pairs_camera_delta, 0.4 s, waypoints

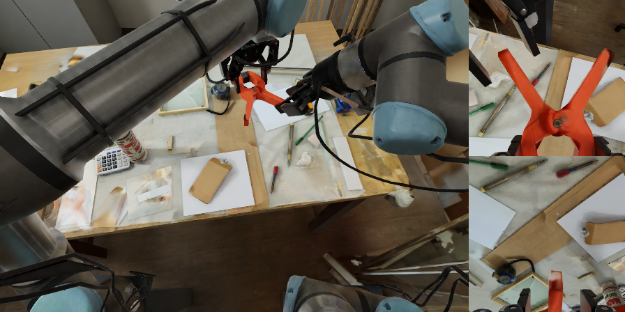R 119 -129 579, -46 11 88, -55 74 -38, 50. L 40 -175 619, 11 66 74, -92 35 -17, 68. Camera 766, -2 -46 -89

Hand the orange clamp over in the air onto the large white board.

R: position x=+0 y=+0 z=+0 grip=+1 | L: position x=+4 y=-2 z=-9 rotation rx=+0.2 ry=+0.2 rz=-0.1 grip=-40
